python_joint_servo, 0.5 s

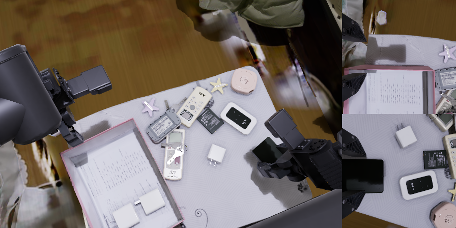R joints -46 -78 95 -135 -93 27 -46, 225 -236 69, 25 10 -96, 40 -92 1, 60. L joints -90 46 -107 -111 40 70 -37, 417 220 153, -1 0 -100, -98 -19 1, 58. Camera 159 55 905, 29 -9 -95, -29 -96 0
right.servo_j([-0.795, -1.370, 1.663, -2.349, -1.626, 0.469, -0.805])
right.gripper.move(0.060)
left.servo_j([-1.576, 0.798, -1.866, -1.934, 0.706, 1.219, -0.643])
left.gripper.move(0.058)

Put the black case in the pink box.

right.servo_j([-0.825, -1.214, 1.640, -2.413, -1.755, 0.506, -1.009])
right.gripper.move(0.041)
left.gripper.move(0.059)
